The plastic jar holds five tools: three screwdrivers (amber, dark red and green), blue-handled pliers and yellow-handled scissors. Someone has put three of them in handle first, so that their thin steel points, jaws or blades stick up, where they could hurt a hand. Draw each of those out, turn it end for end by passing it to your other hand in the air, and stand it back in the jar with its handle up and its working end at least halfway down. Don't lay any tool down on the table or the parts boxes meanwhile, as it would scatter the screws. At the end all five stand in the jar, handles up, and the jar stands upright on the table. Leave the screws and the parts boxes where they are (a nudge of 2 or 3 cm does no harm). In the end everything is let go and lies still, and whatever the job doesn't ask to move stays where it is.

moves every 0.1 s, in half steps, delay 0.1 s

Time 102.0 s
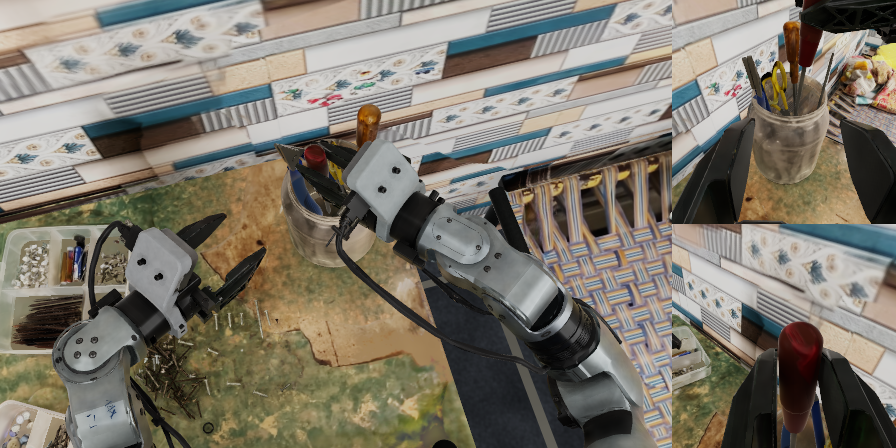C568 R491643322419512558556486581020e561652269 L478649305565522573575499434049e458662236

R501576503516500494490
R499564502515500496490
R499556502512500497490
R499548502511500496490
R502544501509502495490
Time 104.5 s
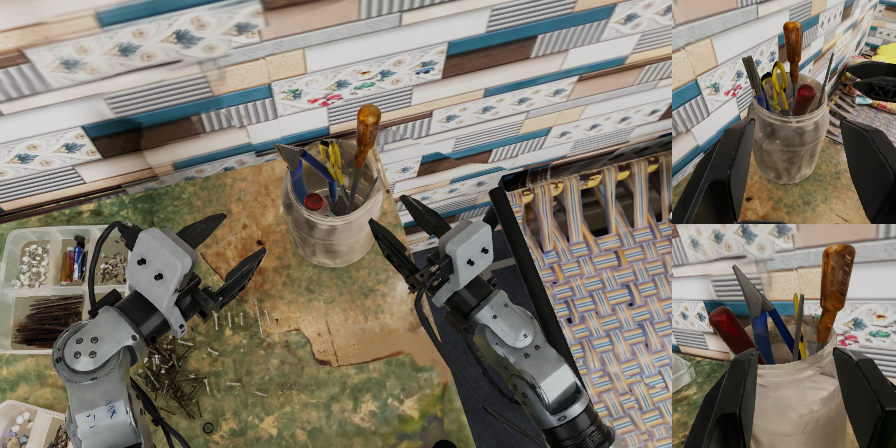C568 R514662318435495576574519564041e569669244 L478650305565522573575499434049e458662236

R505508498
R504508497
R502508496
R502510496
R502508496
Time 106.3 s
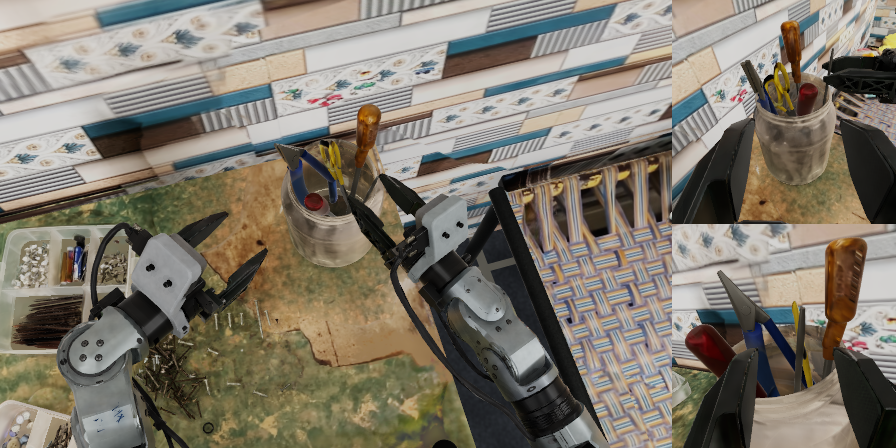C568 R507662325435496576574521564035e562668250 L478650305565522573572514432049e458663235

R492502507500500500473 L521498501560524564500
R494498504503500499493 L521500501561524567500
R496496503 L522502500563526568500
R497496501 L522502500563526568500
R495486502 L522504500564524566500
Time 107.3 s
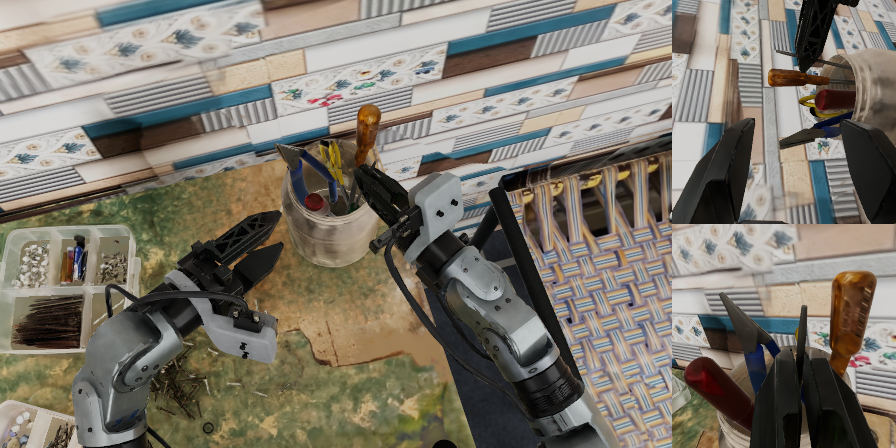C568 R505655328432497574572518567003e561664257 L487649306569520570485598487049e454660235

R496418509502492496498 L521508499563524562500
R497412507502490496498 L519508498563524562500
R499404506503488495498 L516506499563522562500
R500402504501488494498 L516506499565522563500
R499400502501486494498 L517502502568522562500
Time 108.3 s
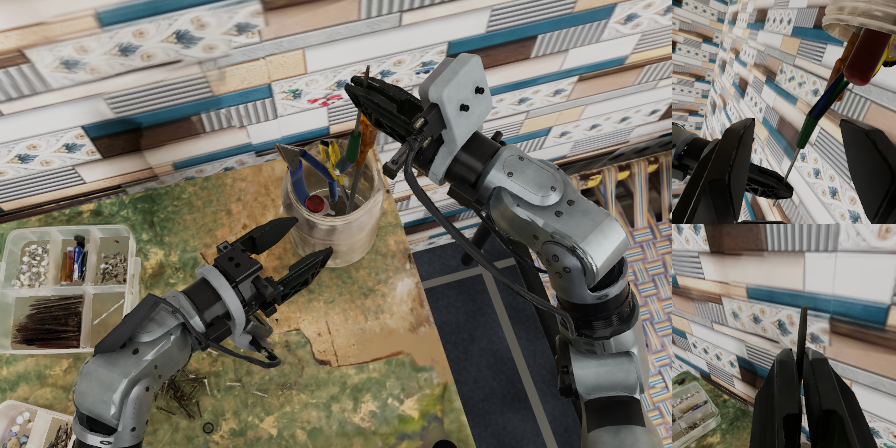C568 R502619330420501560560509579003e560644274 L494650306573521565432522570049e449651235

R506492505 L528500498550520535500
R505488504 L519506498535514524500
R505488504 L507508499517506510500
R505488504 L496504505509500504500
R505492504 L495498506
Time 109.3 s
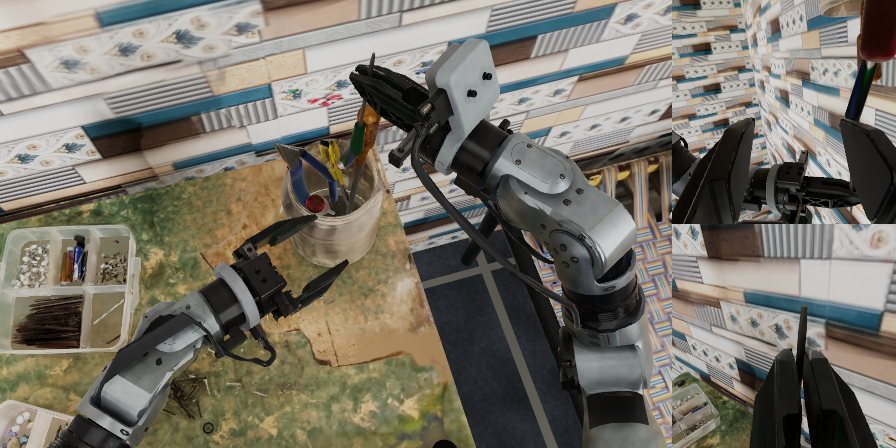C568 R503617331420502561560510579003e560641275 L498651305576520561441484579049e443638235

L499494502
hold
hold
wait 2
R502496486496492498498 L501506494500502496500
R505492471490484497498 L503512488500504491500
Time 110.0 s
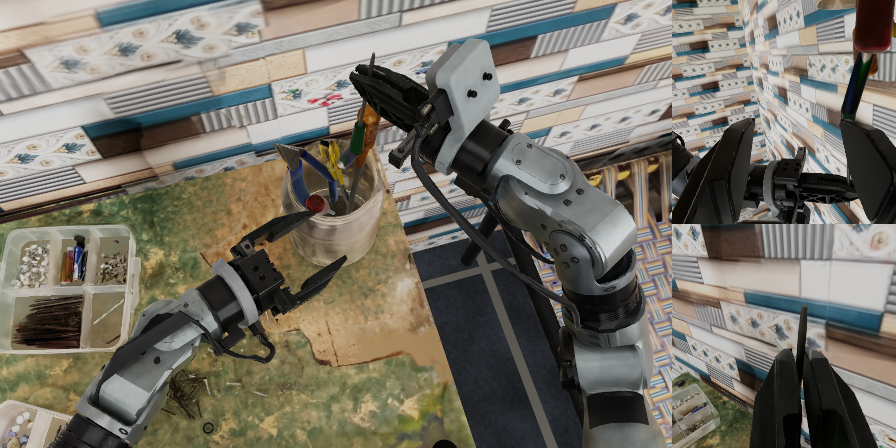C568 R503617331420502561560509579003e561641275 L498650305576518562440484578049e443638235

R509498440479462497498 L509522478501508480500
R510508414469444496498 L516526472502512472500
R512516419469446496498 L528524483501512474500e509520509
R507518435472456498498 L538516499502510481500e516510526
R500514462484476501498 L549514517498506490500
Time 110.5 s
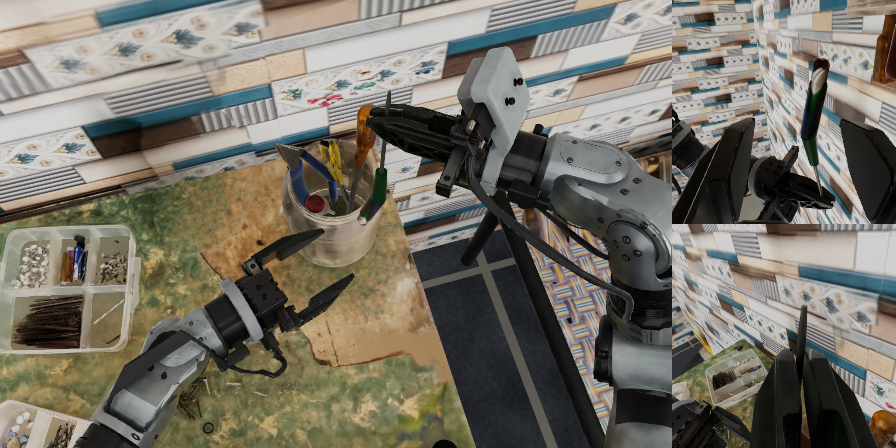C568 R506617317406512533534521591003e566636275 L502654302582505557444490582049e445643235

R497508483491488500498 L552516530496500494500
R496506494496496500498 L543510530
R497506496 L532512526
R500506500 L515510514496500503460e511484523
R498504499 L508508506497500501460e506478516
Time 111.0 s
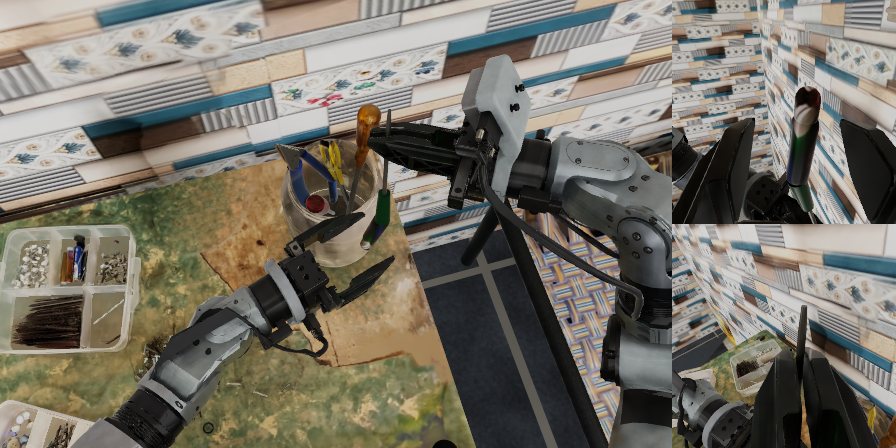C568 R506618315405513528531523592003e568635274 L512655308583504556444492583037e450644242

R500504500 L500508500496500498463
R500504500 L499510497495500497482
L499506497496500498489
L499504497498500499489
L498504499498498499489
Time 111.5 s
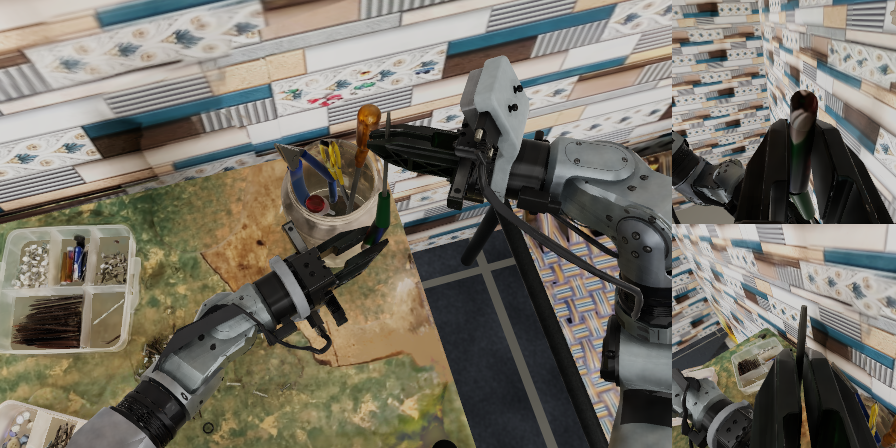C568 R506619315405514528530524592003e568635274 L512655308583504556444492583011e450642244

L498504499
hold
hold
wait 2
R500498500499500502526
R500498500499500502526
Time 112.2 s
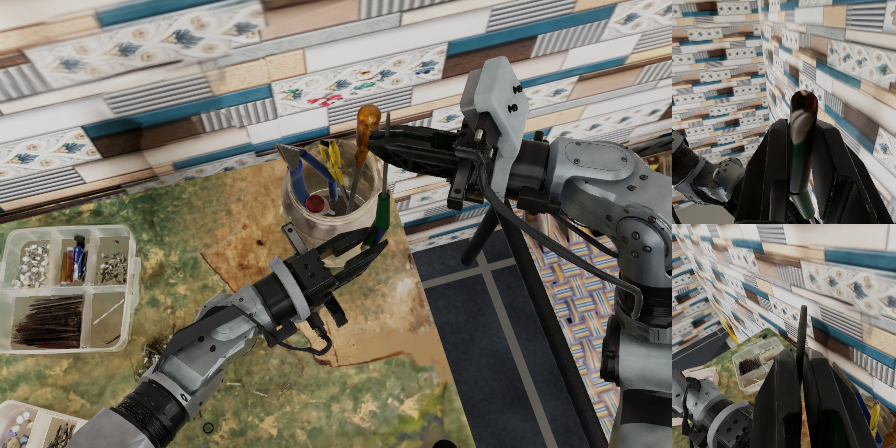C568 R506618315405513528530524592009e568636274 L511656308582504557443493582011e450641244

R500500500500500500519
R500506500 L504492500e502482510
R518502495 L504492500e504478511
R534500490
R562510486504502497500 L496492505490498493490
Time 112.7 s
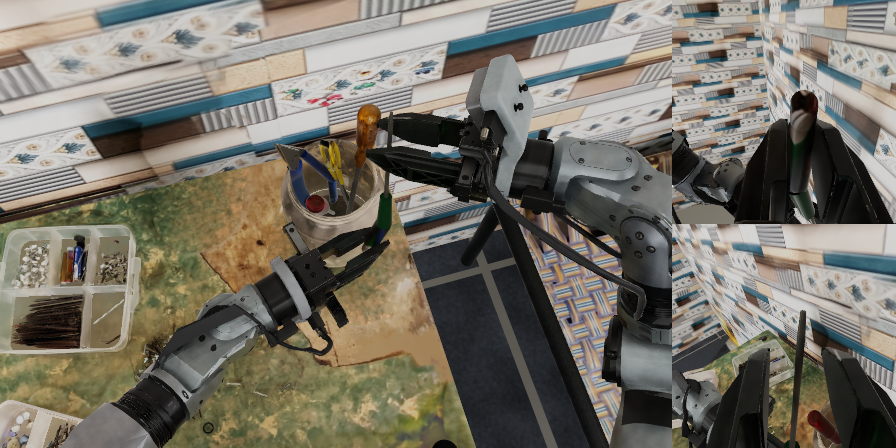C568 R507618315405513528530525592028e569636273 L512656308583504556444493583011e450639245

R577520484507504495500 L496478509481496489490
R577550493516508490500 L494452517459494474490
R562570501522510486500 L498428519444494460490
R548592507528514484513 L494416522430490448490
R537598511528514484513 L494416522425490444490
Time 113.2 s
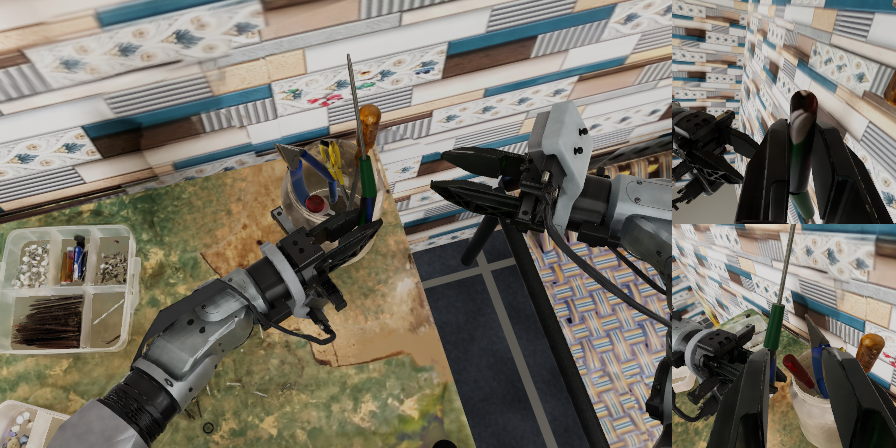C568 R523634313408519535538517591033e580644264 L509646312579505561441529575011e450634245

R525588508527512486517 L495418524421490442490
R518578509524510487510 L494420526422488440490
R509550504516506490505 L489422528423486438490
R505526503512502494500 L490424526426486438490
R502508501506500496500 L491426529428486437490
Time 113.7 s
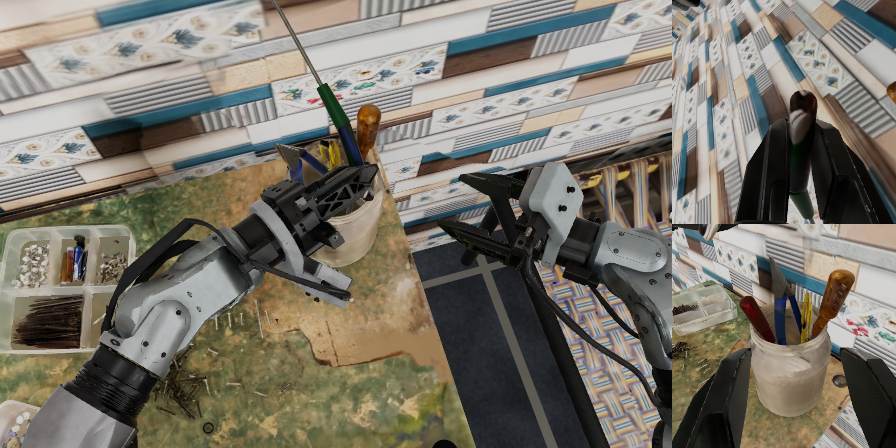C568 R527649315412520544545503589049e583653255 L507631317576508565460584536011e451627247

R501506498 L491426529428486437490
R503504499 L488430530429486435490
R503504499 L488430530429484435490
R503504499 L487436531430482433490
R503504499 L488440530430482433490
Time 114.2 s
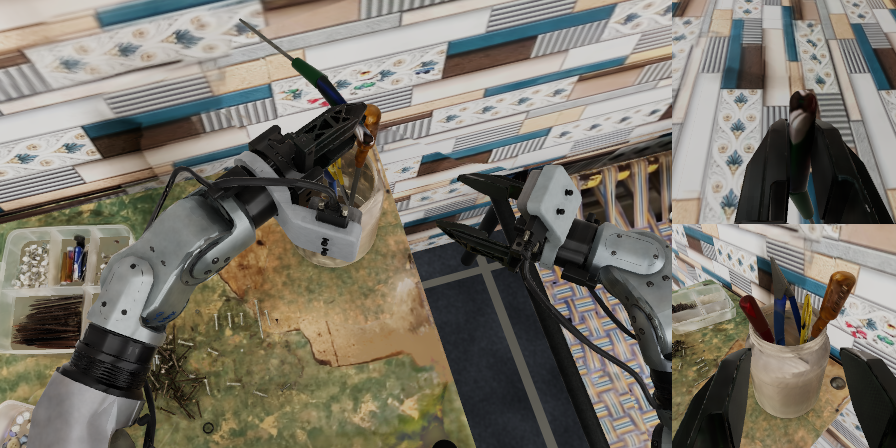C568 R527649315412520544545502589049e583653254 L505617324571509569504599483011e455625250

L486450529431482431490
L488454530433482432490e525488517
L488462530433482432490e529486518
L486464529433482432490
L484474528435482433490
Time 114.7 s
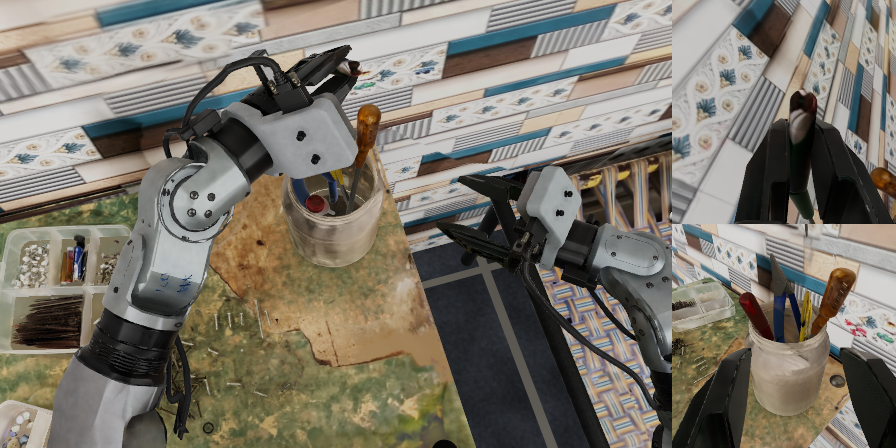C568 R527650315413521544545502589049e583653254 L502609330566509575554564445011e460622254

L490480524438484435490
L494488517451488450490
L496490513464490465490
L500494504481494484490
L504496500493498497490
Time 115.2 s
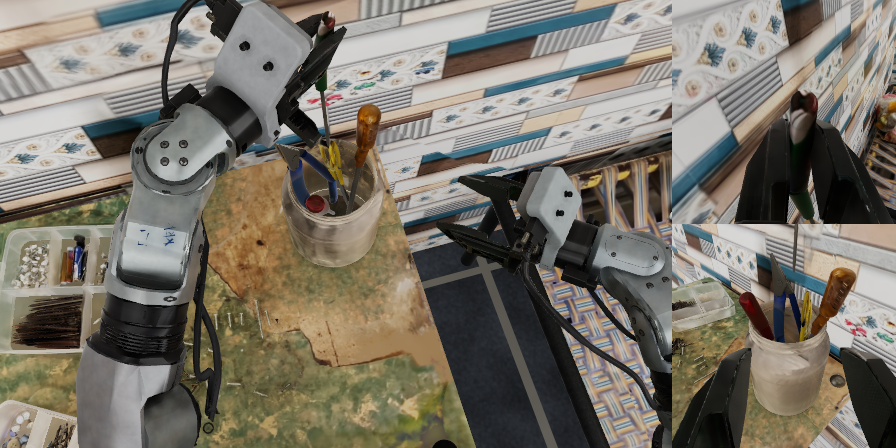C568 R527650315413521544545502589049e583653254 L499607335562510578576519437011e465619256

L506494496
L511494496
L511494496
L511494496
L508496497
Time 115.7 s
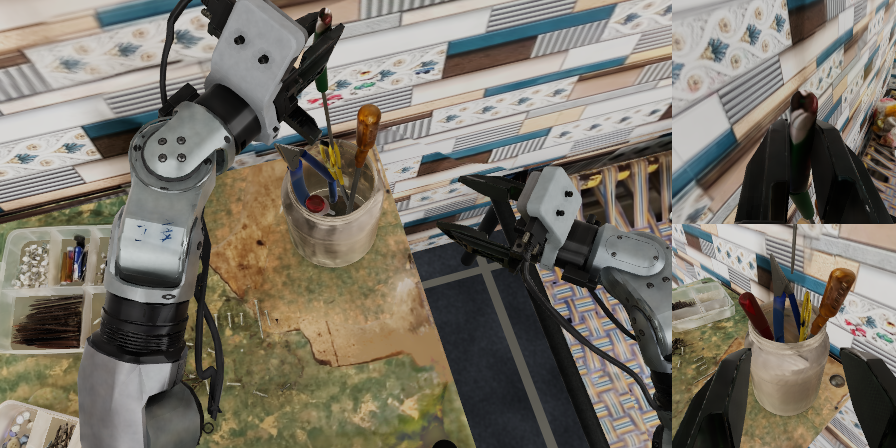C568 R528649315413521544545502589049e583653254 L499606335562510578576519438011e466618256

L505498498
hold
hold
hold
hold
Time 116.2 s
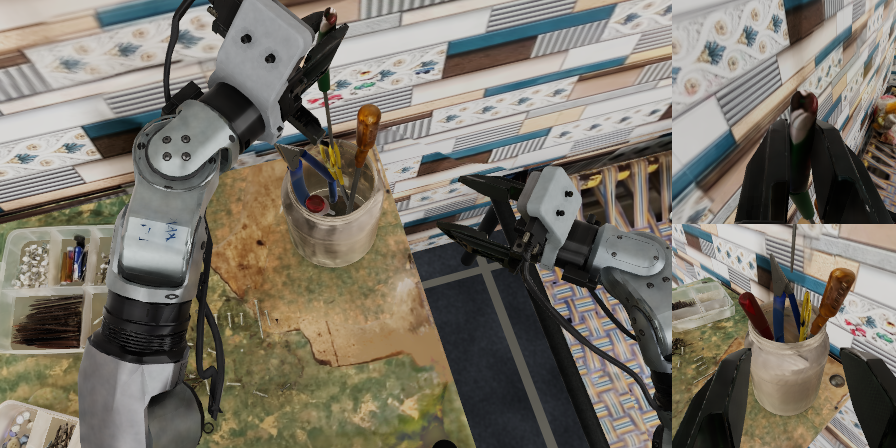C568 R528649315413521544545502589049e583653254 L500606334562511578575520437011e466618256

L505510498497494501490
L511520496497488501490
L525542490496476505490
L532556484495466506490
L536566480494466508490
L531568482494468508490
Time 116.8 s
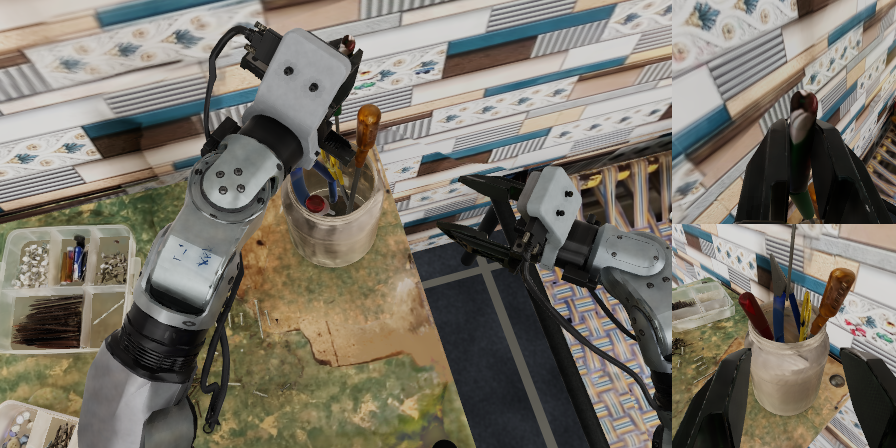C568 R528649315413521544545502589049e583653254 L504615333548517586584521449011e464623256

L519572489496480509490
L508574493496488509490
L497576496495494511490
L499576497495496511490
L498576499497498512490e504546495
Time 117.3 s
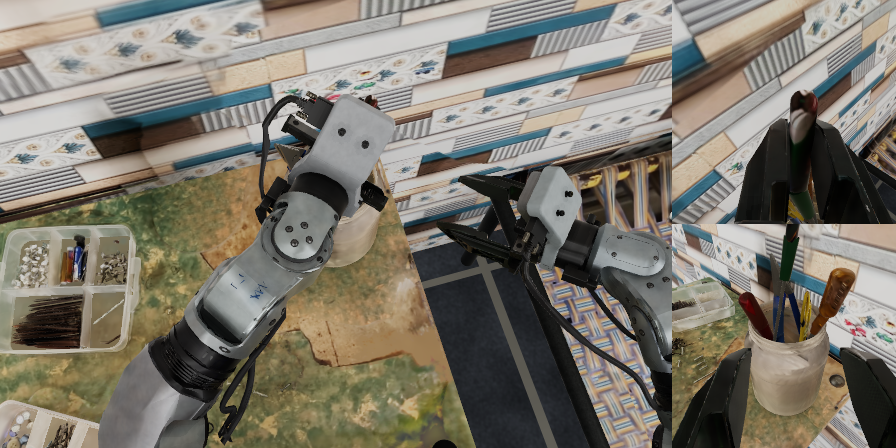C568 R528649315413521544545501589049e583653254 L507635331536527589587524457011e464634256

L499578502497498512490e507548495
L497572501497498510490
L494568504497498510490
L497562501497498510490
L499554502497498510490
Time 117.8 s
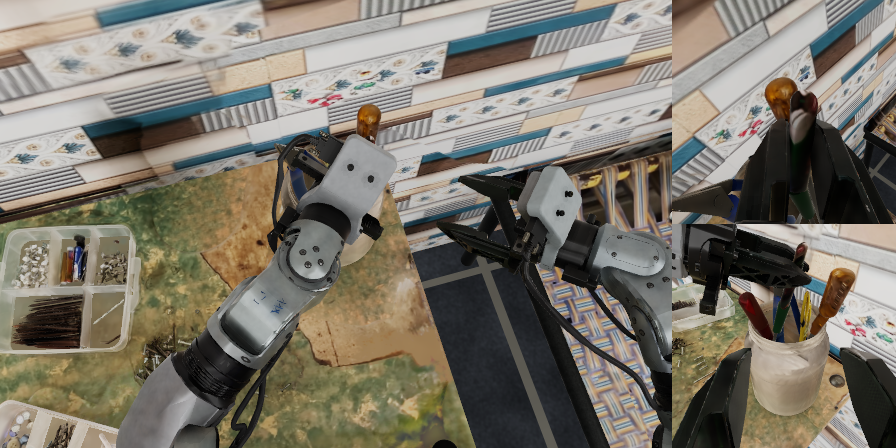C568 R528649315413521544545501589049e583653254 L508651330534534588586527456011e465641255

L495546502498498508490
L494542504499498506490
L494532504
L496526503500498504490
L497514501501498503516
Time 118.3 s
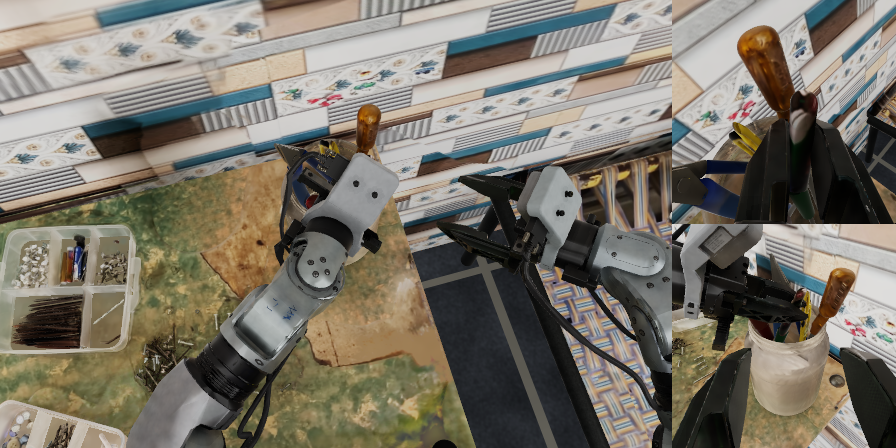C568 R528649315413521544545501589049e583653254 L508661330532538587584530456011e466645254

L497508501501498503516
L496504500502498501513
L495502502
L494500499
L495496497
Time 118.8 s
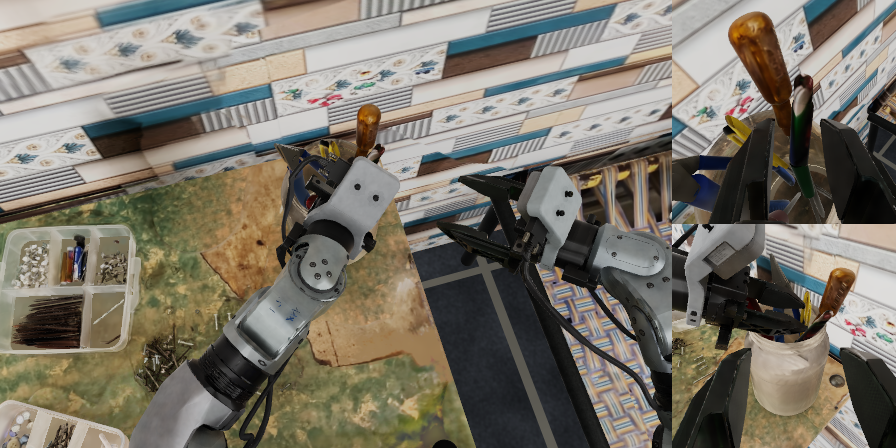C568 R528649315413521544545501589049e583653254 L508662330532539587584530456026e465645254

L488488479
L483482461
L475474446500500496500
L477468438500502491500
L454468462500500469506e457524455
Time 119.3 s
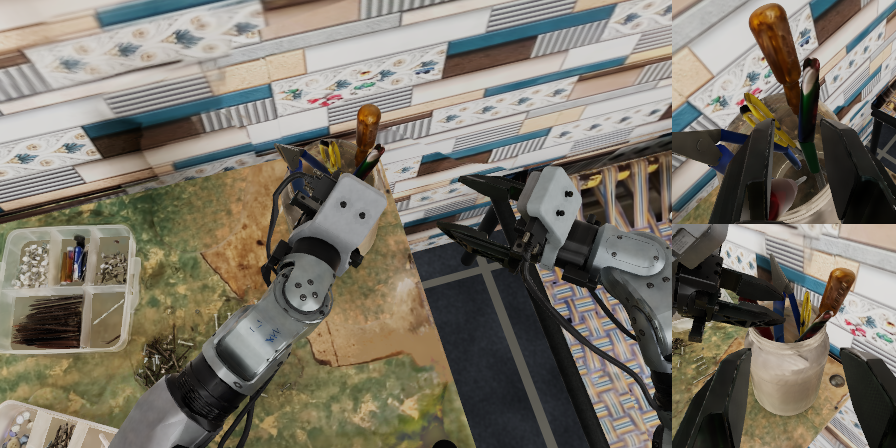C568 R528649315413521544545501589049e583653254 L502659323530538587585530457026e460647250

L438472486499500451506e462532450
L419468521502496432508
L403466540505494425505
L421470540504494436500
L437478529504494451500
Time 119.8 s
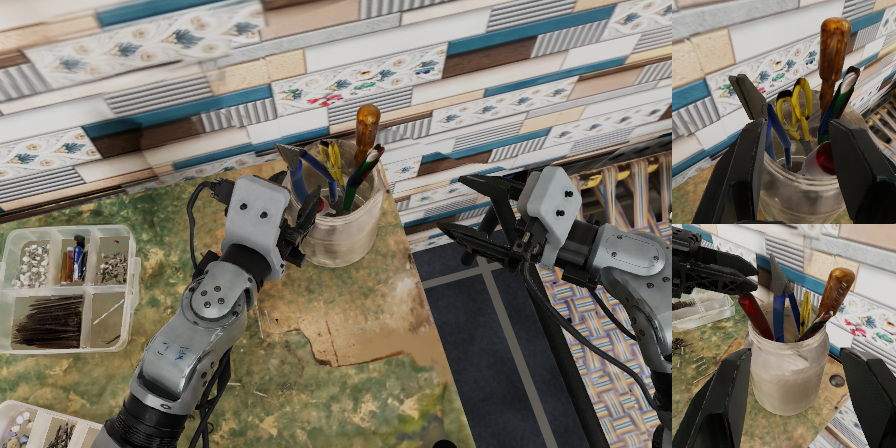C568 R528649315413521544545501589049e583653254 L487655325542523588591490459035e454651242

L467486513501496474500
L485494504502498487500
L496498500
L496500500
L496500498
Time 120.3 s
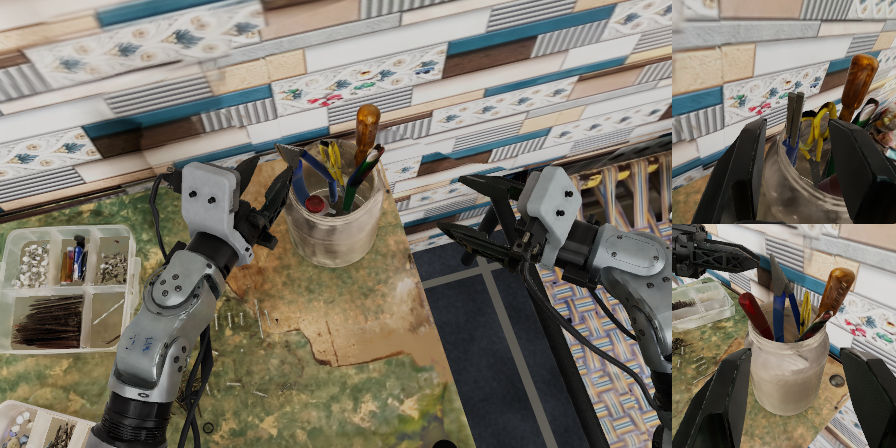C568 R528649315413521544545501589049e583653254 L483654327543518588590481460035e454652242

hold
hold
hold
hold
hold
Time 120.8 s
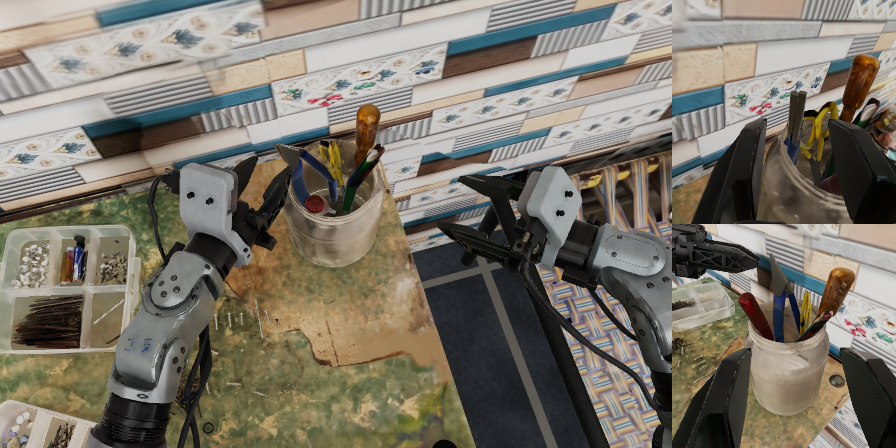C568 R528649315413521544545501589049e583653254 L483654327543517589590481460035e454652242

hold
L504504506
L506506514
R500500500503500499500 L517516530
L522524542500500500500
R495500497520496490515 L520528545
R491500496536492482515 L516530541
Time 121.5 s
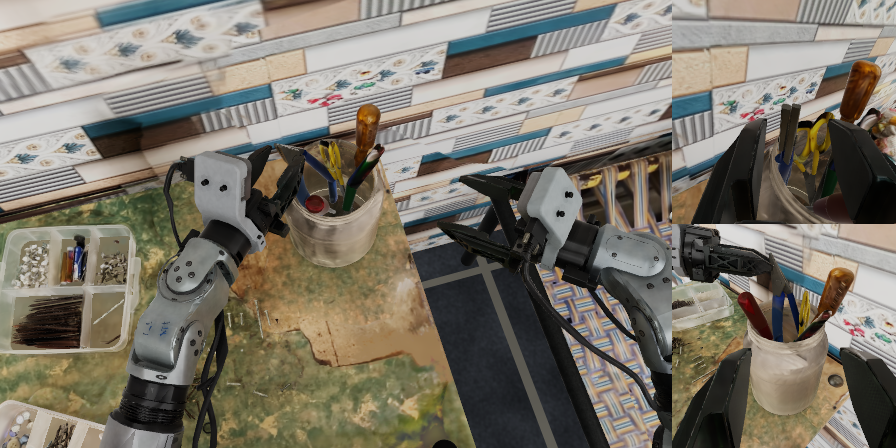C568 R528649315413520545545498589055e584653254 L488656332544515588589478459035e458652246

R485500490554488471526 L507522528500500504464
R482498491568486464519 L504516515500500504464
R479498488577482460511 L499508506500500504478
R479498488580482459500 L505506503500500504488
R477500487578482458500 L506504501497500505489
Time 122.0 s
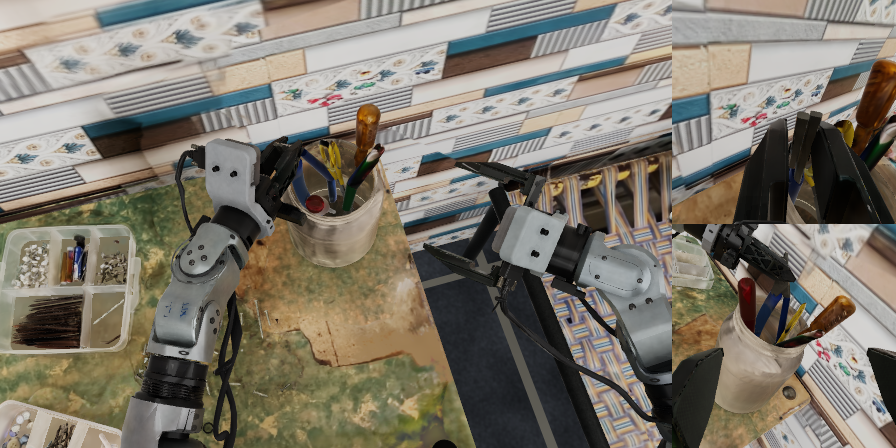C568 R525649313413521546529446579081e585653252 L488658336544515589589478460012e462651249

R478502490578482458500 L504504500497500505489
R480504490578484458500 L505492498497502505490
R480504490578484458500 L506480496497502505490
R481502489578484458500 L508456493498500508490
R480502490576482457500 L508434493501498507490
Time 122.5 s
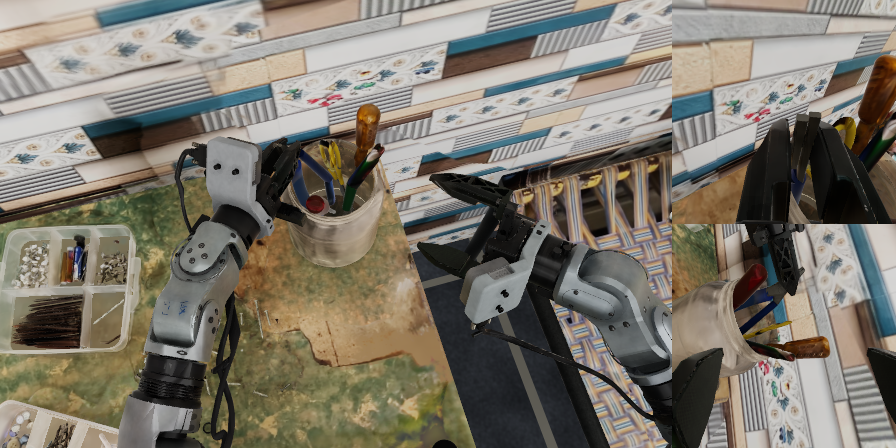C568 R521649312414520547501409541081e586652252 L488658336542519588590480461010e461650249

R480502490576482457500e497498507 L510414494501498507490
R480502490576484457500e494500508 L510412494501496507490
R482504491576486457500 L511410496498496508490
R482496491578484458500 L511406496497496510490
R482496491576484457500 L513398502497494512490
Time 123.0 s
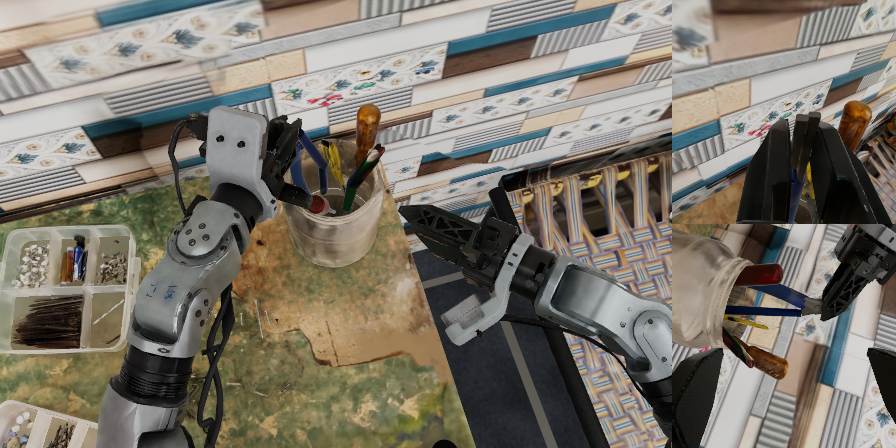C568 R517649309415520549466409478081e586651253 L490640334538524589592488464010e460640252

R480500490576484457500 L510400503496492513490e528428529
R480500490576484457500 L507404503494490513490e536422526
R480500490577484455500 L505408504493490514490
R482500491577484455500 L495422506496488513490
R482498491577484455500 L497440507495490511490
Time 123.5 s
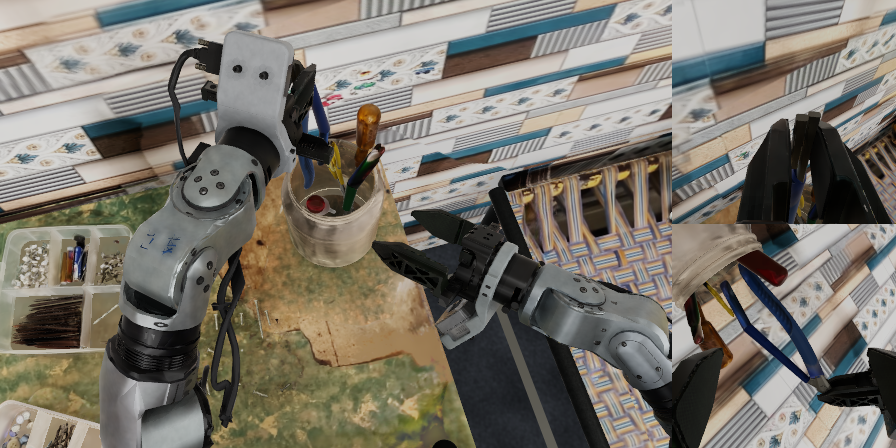C568 R513649307415521549448444435081e586649255 L493619335533529590594495467010e466625257

R483496494574486458500 L496470505496494509490
R481496493573486460500 L494486504497496505490
R485498495555488469500 L494496504
R489498495542490478500 L496492503
R493498497520494490500 L499488502
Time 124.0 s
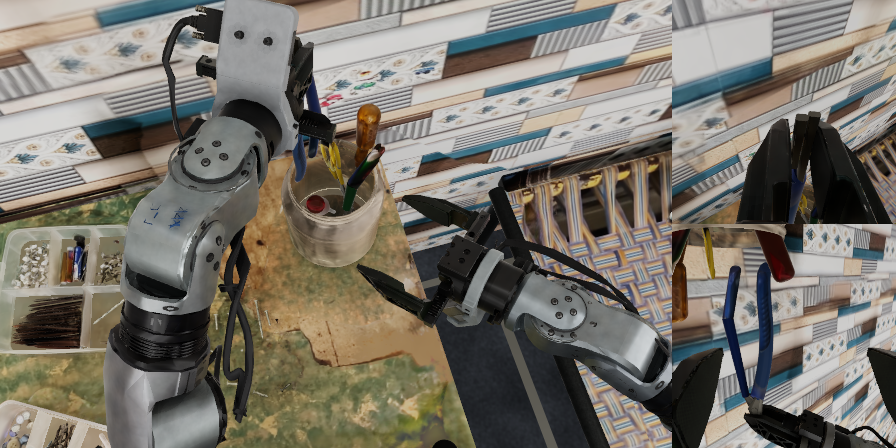C568 R510648305416521550449503414081e587644257 L492615335529534590595497470010e470617257

R495502497507498499500 L500488500
R496502500 L500486500
R498498504 L500488500
R501496503 L499492502
R500496504
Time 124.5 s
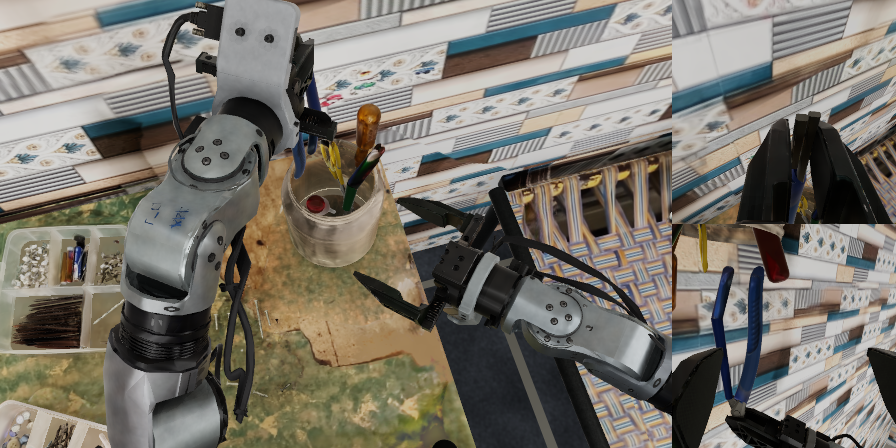C568 R509649305416521549450505413081e588639258 L493613335529533590595498470010e470616257

R500496504
R501498503
hold
hold
R497502501502504501500 L502488492501504498490
R496506500503508504500 L502476486499508497490
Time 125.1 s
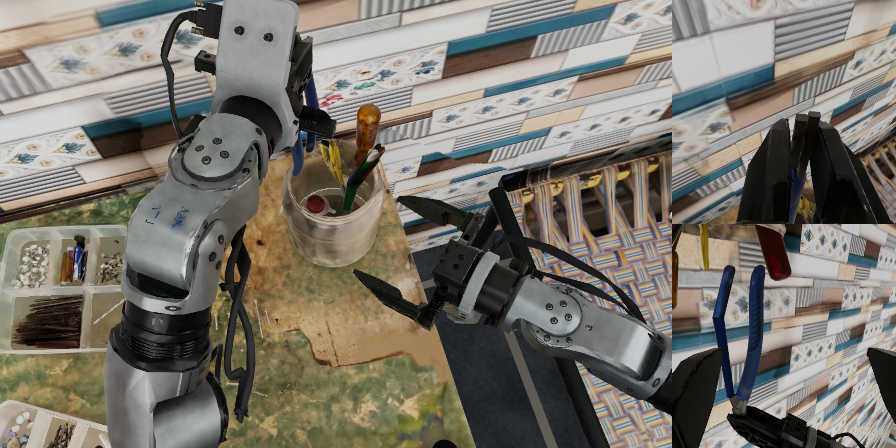C568 R509648305416520551449506414081e588638259 L492613335529532590595499470010e469615257

R488518497503516508500 L506460465497522492490
R485528495503522512500 L507456448495534487490
R482538496502524514500 L506484432493546481490
R486552498498526513500 L517510419493558477490
R486564515491522505500 L523518429496552480490
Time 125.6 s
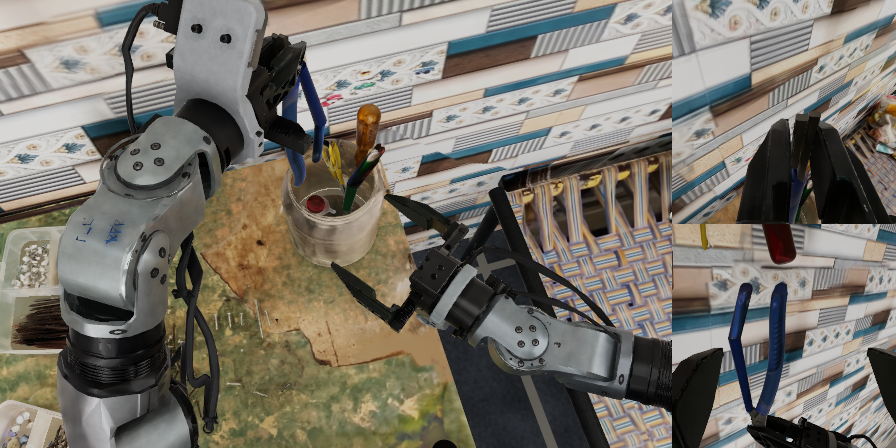C568 R503647306423505563437506422081e582632266 L492607325552530580585489449010e464613254

R484572528487518498500 L525512443498540486490
R480546546491514496500 L520502468498524490490
R468512549496508498500 L508502484498512495490
R472486540 L505500494497504496490
R478472532
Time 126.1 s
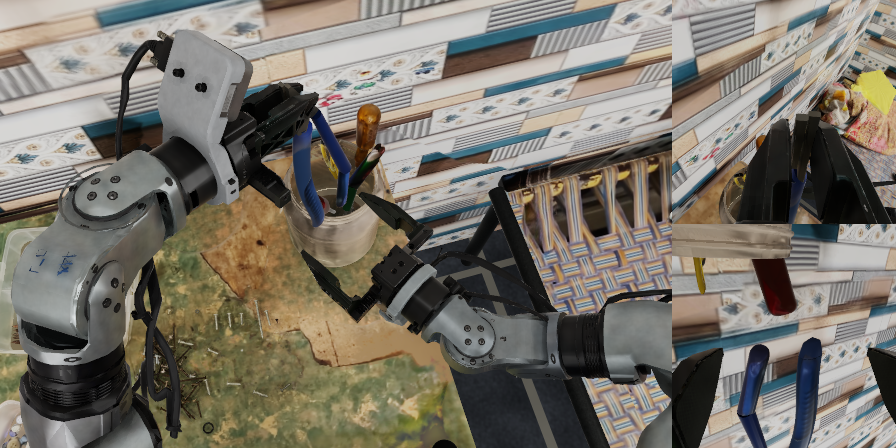C568 R497655311427508568432503426081e571630273 L495608319566527570575484436010e459617252

R489472519e485470508
R491478514e486472506 L502502496
R497492505499502497460
R501502503499502497460
R499502502498500499460
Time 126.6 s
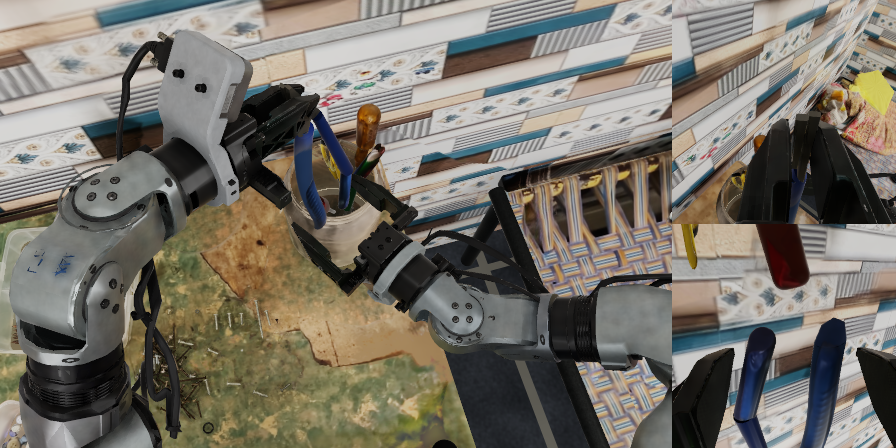C568 R495650315428508569431503428053e569626275 L495608318566527570575483436010e459617252

R499500502500500500460
R499500502500500500460
R497498501500500500460
hold
L503498499501502498526
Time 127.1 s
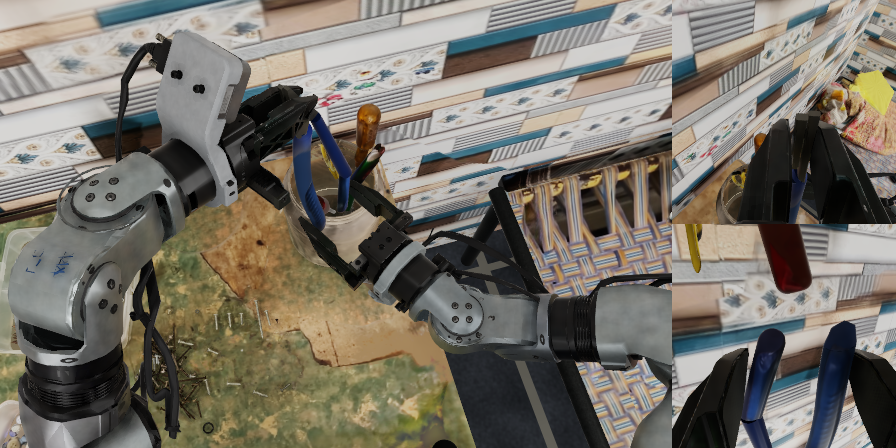C568 R495650315428509569431503428053e568626275 L494608318566527570575483436010e459617252

L503498499500502500526
L502502501500502500520
R500494500 L497508501
R500494500 L485504490
R500494500 L473498478
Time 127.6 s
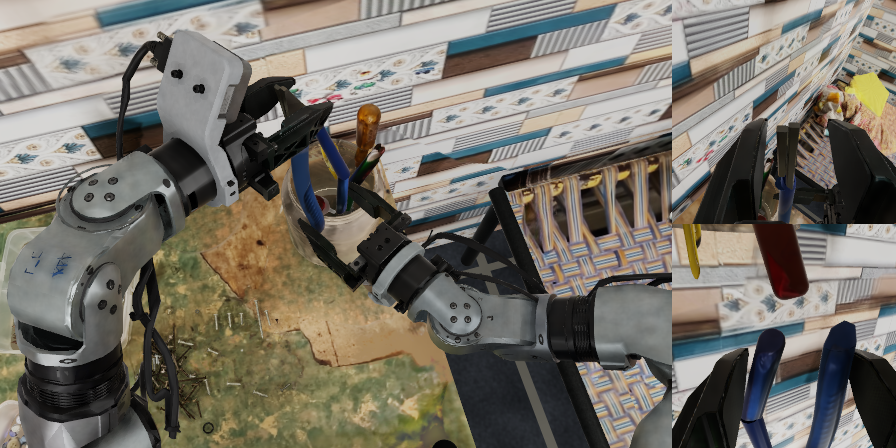C568 R494651315428510569431502427053e568626275 L495607318567525569574483435035e457618250

R499484502495498506490 L456502459501498503500
R500476504487498514490e501482498 L446512445503502504500
R502452510467500531490e509476495 L447546448510502507500
R503438512450502545490 L456572457514506507500
R506426516435502555490 L475592468518506509505
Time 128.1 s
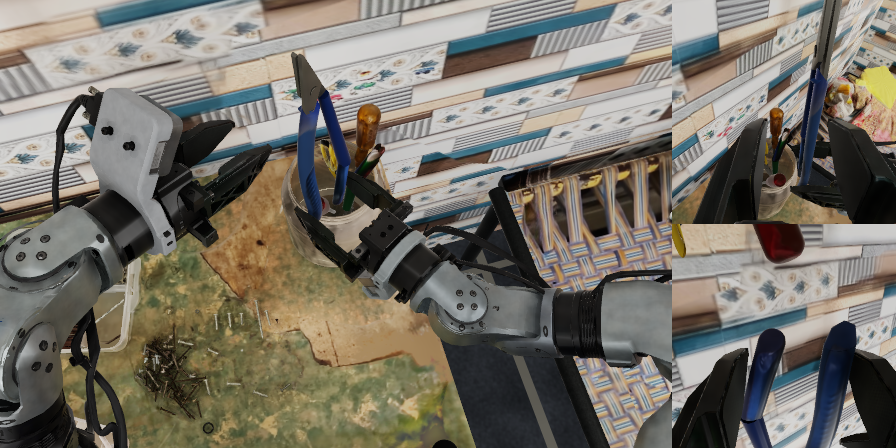C568 R495644317426509567432482428053e569623274 L481617309564528571576486437035e448626242

R501414516433500561490 L484588477521506508505
R499414515430498562490 L494594484519504507509
R498416514428498561490 L489596490519502507506
R498418513428498561490 L489588495519500507508
R499418515428498561490 L488580497519500507505e510566465
